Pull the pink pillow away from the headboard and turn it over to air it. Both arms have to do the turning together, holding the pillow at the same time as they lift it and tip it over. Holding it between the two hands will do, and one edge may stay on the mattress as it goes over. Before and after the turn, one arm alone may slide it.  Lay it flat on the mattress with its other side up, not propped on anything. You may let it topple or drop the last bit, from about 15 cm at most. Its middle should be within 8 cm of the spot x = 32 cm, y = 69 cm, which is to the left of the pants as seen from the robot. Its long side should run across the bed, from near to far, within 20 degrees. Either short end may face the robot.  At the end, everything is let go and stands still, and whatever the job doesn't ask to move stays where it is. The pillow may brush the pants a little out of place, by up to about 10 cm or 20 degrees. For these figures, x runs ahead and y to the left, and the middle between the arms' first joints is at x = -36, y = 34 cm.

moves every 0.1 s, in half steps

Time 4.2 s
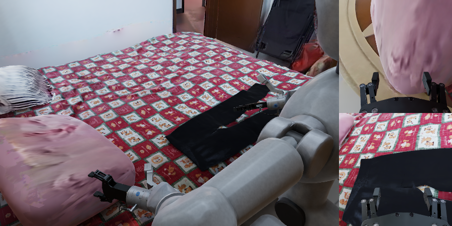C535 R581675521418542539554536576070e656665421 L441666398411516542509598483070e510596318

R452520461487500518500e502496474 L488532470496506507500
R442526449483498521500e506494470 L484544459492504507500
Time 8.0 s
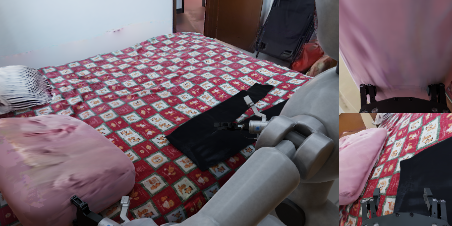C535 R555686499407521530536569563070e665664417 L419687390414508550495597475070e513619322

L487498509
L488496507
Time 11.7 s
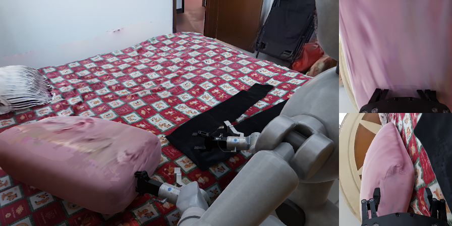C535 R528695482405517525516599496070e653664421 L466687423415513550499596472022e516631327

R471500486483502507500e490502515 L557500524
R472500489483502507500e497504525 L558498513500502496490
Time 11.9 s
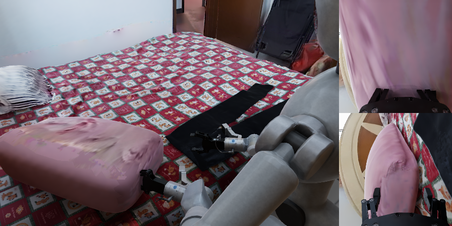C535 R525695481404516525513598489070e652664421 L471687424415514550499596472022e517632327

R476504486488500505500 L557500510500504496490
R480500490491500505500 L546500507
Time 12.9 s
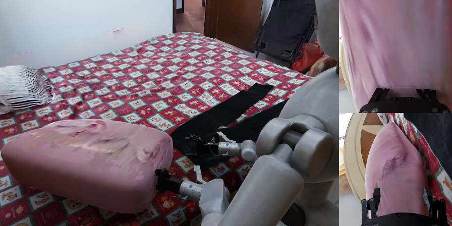C535 R519698477404514524508596474070e652665429 L483686424416517552501596470022e525637322

R492494498 L512502499
R496494500 L507502499
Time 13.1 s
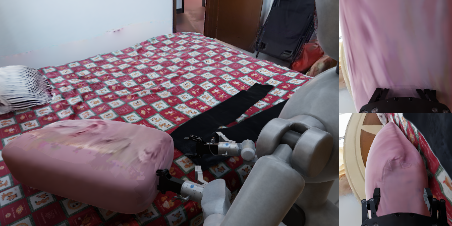C535 R518698477404515524508596473070e652665430 L484686424416517551501596471022e526638322

R496494500e505500518 L504502500
R496494500e505500518 L504502502
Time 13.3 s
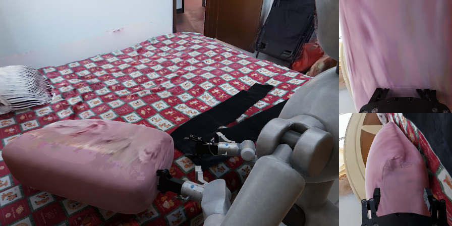C535 R518698476404515523508596472070e652665431 L484686424416517551501596471021e526638322

R496494503
R496492503
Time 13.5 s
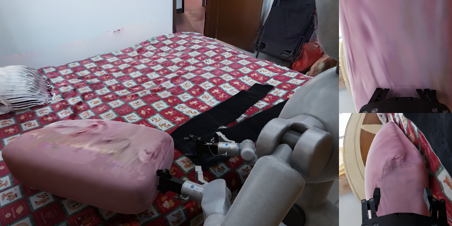C535 R518698476404515523508596473070e652665432 L484686424416517551501596471021e526638322

R498494504
R499496502
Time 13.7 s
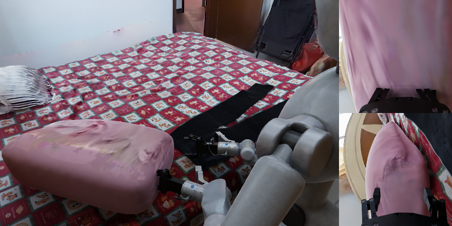C535 R518697477404515523508596473070e652665432 L484686424416517551501596471021e526638322

hold
hold
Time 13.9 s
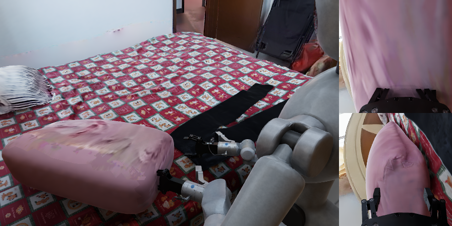C535 R518697477404514523508596473070e652665432 L484686424416517551501596471021e526638322

hold
hold
R472508493499502502500
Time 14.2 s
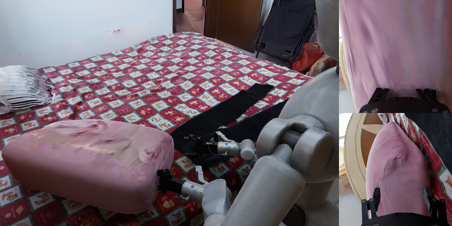C535 R517697477404514524507596473070e651665432 L484687424416517552501596471021e526638322

R445518489
R445516484
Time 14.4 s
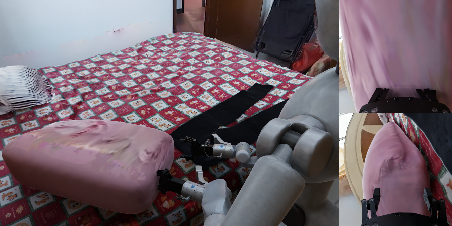C535 R512699476404514524507596473070e646664433 L484687424416517552501596471021e526638322

R453508497e460490536
R455508505e463488544
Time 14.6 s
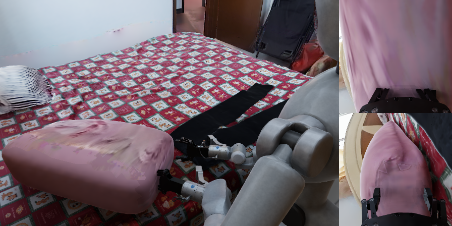C535 R507700475404513525506596472070e642663436 L484687424416517552501596471021e526638322

R459506507
R466504506
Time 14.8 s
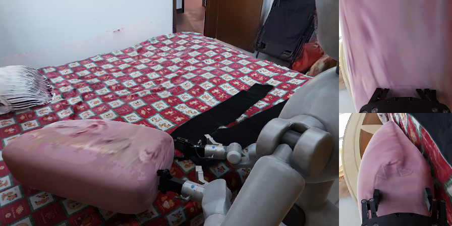C535 R504701476404514524507596473070e638662439 L484687424416517552501596471021e526638322

R472504502
R479504503e480490528
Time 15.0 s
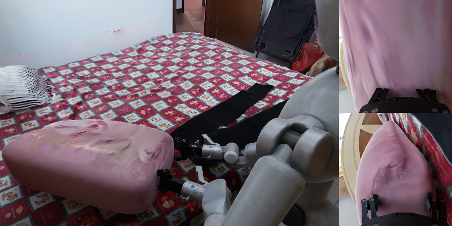C535 R502701477404514524507596473070e636661440 L484687424416517552501596471021e526638322

R483504503e487490531
R486504502
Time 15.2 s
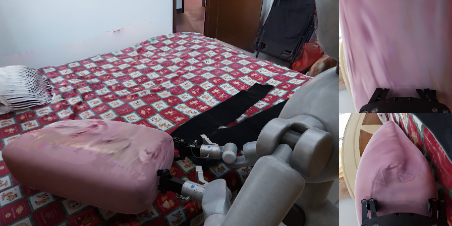C535 R500701477404513524506596472070e634660443 L484687424416517552501596471021e526638322

R488504503
R487502500
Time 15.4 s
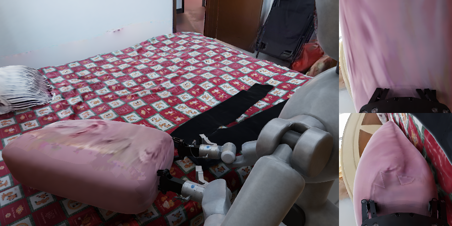C535 R499701478404514524507596473070e633660444 L484687424416517552501596471021e526638322

R487502500
R489502499e489492522
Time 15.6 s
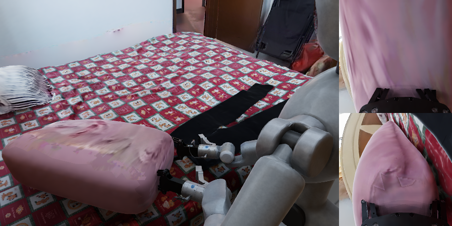C535 R497701478404513524506596472070e631659445 L484687424416517552501596471021e526638322

R494502499498500499460e497494521
R498502499502498496460
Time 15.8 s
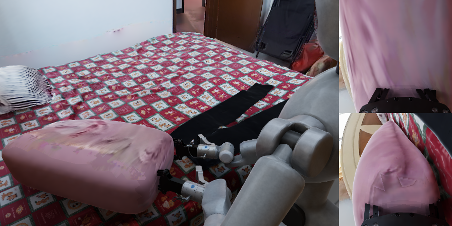C535 R497701478404514524507596472050e631658447 L484687424416517552501596471021e526638322

R500502500501500498460
R500498500500500500460
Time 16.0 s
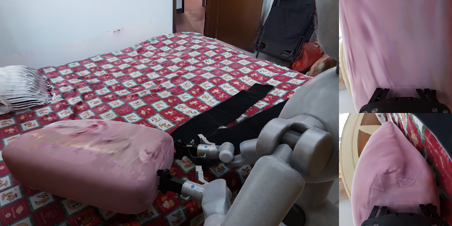C535 R497702478404514524507596472029e631658447 L484687424416517552501596471021e526638322

R500500500500500500472
R498500499500500500476
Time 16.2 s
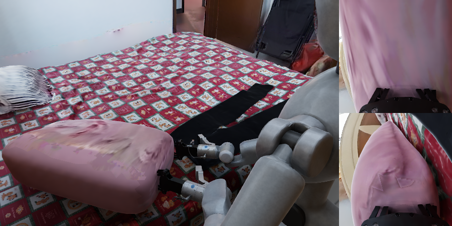C535 R497702478404514524507596472025e631658447 L484687424416517552501596471021e526638322

R498500499500500500477
R500498500500500500477
R500498500
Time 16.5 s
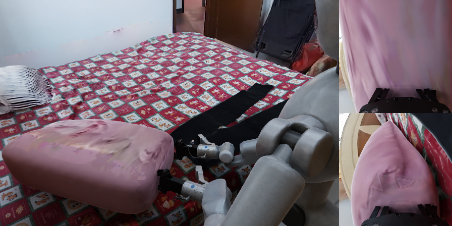C535 R497702478404514524507596472024e631658447 L484687424416517552501596471021e526638322

hold
hold
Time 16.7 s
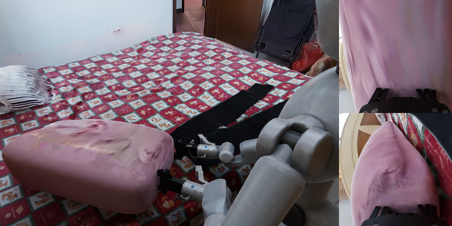C535 R497702478404515524508596472024e631658447 L484687424416517552501596471021e526638322

hold
hold
R508480502507504499490 L500494500506504496490
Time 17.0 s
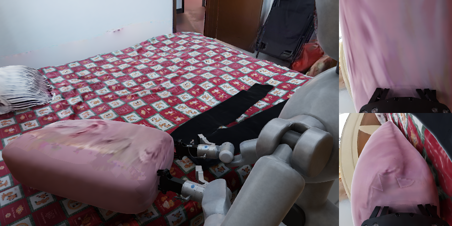C535 R497701478404515525508596473024e632659447 L484686424416517552502596472021e526638321

R518460504514508498490 L501490503513508495490
R527446504519510498490 L502488501519510494490
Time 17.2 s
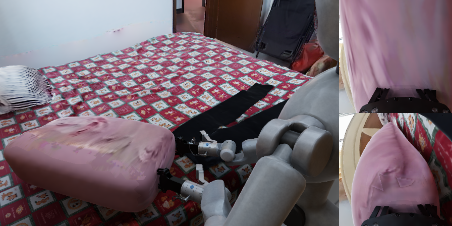C535 R499696479405514529508597479023e636660447 L485685425419515556503597477021e527637320

R530438502522510495490 L502486501521510493490
R527442500520510496490e540508518 L502488501519508494490
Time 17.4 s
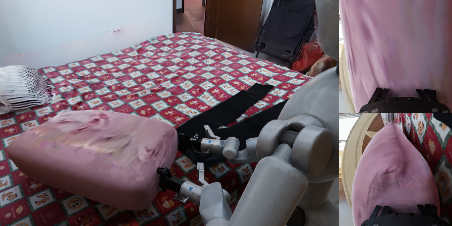C535 R501691480407514533509598485023e639661447 L485684425421513560504599484021e528636318

R527442500521510497490e534504521 L501488503519508494490e519496478
R527436500526510493490 L499488506522510491490e519496480
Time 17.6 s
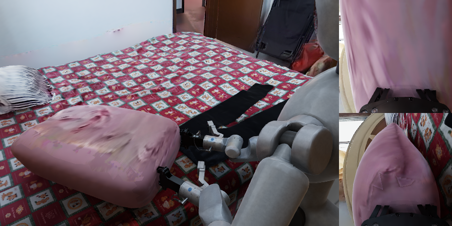C535 R504686480408513538510599492023e643661449 L486682426423511563506599490021e530636316

R521444497521508494490 L498492504518508491490
R522446495521508494490 L499494506518508491490
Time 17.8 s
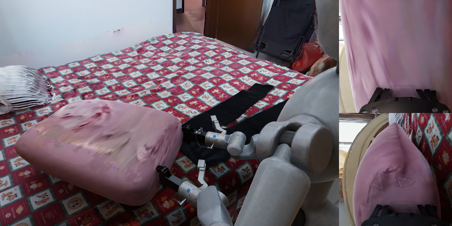C535 R507678481411511543513599501023e645662450 L486681428426508567511599499021e531635314

R524438496526512493490 L501494512523510489490
R518450495519508494490 L500494509517506493490
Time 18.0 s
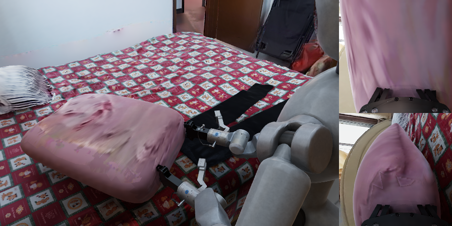C535 R509674481413510548516598508023e647661451 L486680429429506570514599506021e532635314

R515448496519506494490 L499492511518506491490
R519434498527508491490 L503490517522508486490
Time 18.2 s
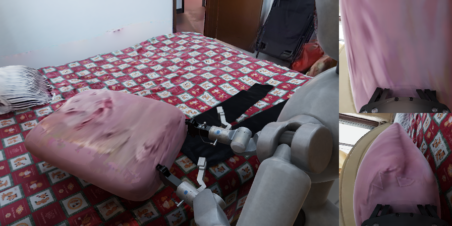C535 R511669481414510550519597513023e647661453 L487680430431504572518598511021e532636314

R513444495521508494490 L502490514518506491490
R511442496521506493490 L501490516518506491490
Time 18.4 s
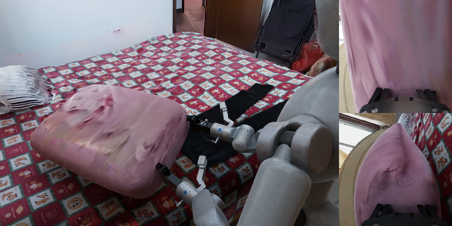C535 R513663480417508555524595522023e647660456 L488679432433502574524595518021e533636314

R512430497526508488490e486482538 L502488523524508487490
R508442497521506494490 L501486521519504489490
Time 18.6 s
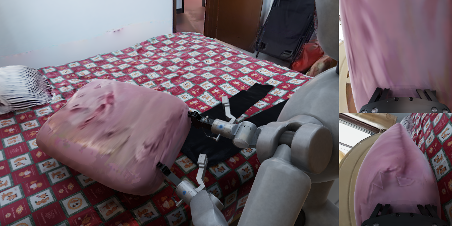C535 R515657480419508558529591529022e646659459 L489679434436500576530592525021e533638315

R506440496523506494490 L502486523519504489490
R510432498529508487490 L505486531526506484490
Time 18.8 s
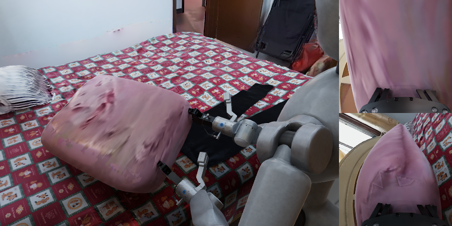C535 R516652480421506560533587535022e644657461 L490679437437499578536588530021e534639316

R506426496532506485490 L506486538529506481490
R504428495532506485490 L506488543530506479490
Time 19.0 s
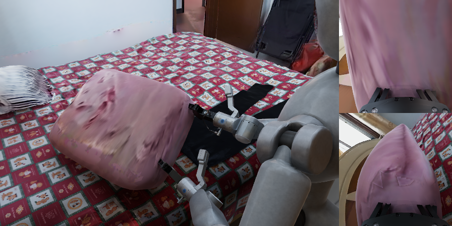C535 R517645480423505563540580544022e642656464 L492679441439496580544582537021e536642318

R500434496532506485490 L505492545528506478490
R494440495532506485490 L502494546527506477490
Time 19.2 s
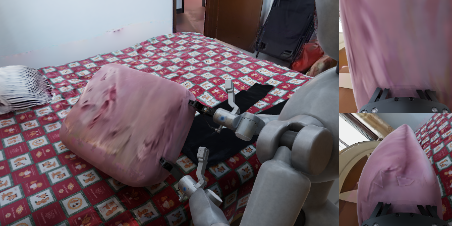C535 R517640480425503566547572551022e639654466 L493679445442494581553573543021e537646321

R490444493533506483490 L503496548525506477490
R488450492531504482490e471492495 L505498549524506474490
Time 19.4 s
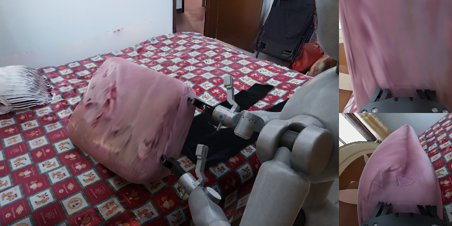C535 R516635479426501567553562558023e636652467 L495680450443493582561564547021e539649324

R486440493531502482490e470494488 L509484549524506474490
R486434493528504480490 L512472548522504473490
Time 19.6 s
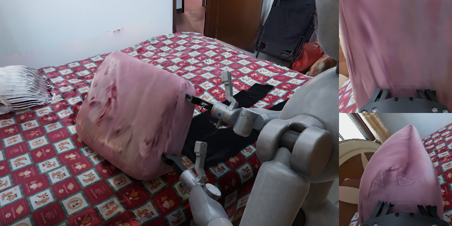C535 R515631479427500568558551563023e633651466 L497680454445494583568554550021e540651327

R484432492528504480490 L517466546522504473490
R483432489528500480490 L522464546525504472490
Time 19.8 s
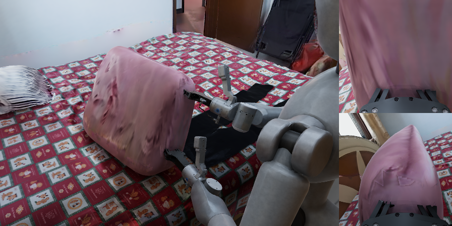C535 R513625479428500569563540566023e630649467 L499678459445494584574542552021e541653329

R485440486528498478490e471492490 L527468544523502471490
R486448484528498478490e476498481 L532470544521500470490
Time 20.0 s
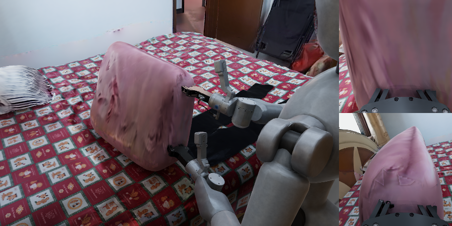C535 R512620478428499569566526570024e627648467 L503676463446494584579530554021e544656332

R489458481524498478490 L533474541521498470490
R490462480525496477490 L536472540520498468490
